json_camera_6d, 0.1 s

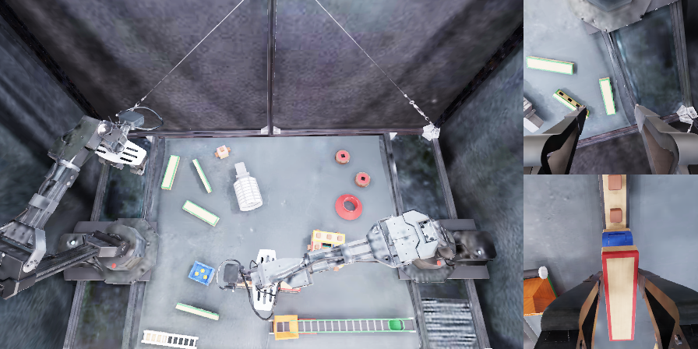R 14 313 933, 1 40 92, 9 -91 39, 31. L -370 -16 908, 2 39 92, -94 -30 15, 56. Camera 1056, -2 -40 -92
{"right": {"position": [0.014, 0.313, 0.933], "rotation": [-0.996, -0.080, 0.047, 0.092, -0.914, 0.395], "gripper": 0.031}, "left": {"position": [-0.370, -0.016, 0.908], "rotation": [-0.336, 0.867, -0.367, -0.942, -0.303, 0.146], "gripper": 0.056}}

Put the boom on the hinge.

{"right": {"position": [0.014, 0.314, 0.936], "rotation": [-0.996, -0.080, 0.046, 0.092, -0.914, 0.396], "gripper": 0.000}, "left": {"position": [-0.370, -0.016, 0.908], "rotation": [-0.336, 0.867, -0.368, -0.942, -0.303, 0.146], "gripper": 0.056}}
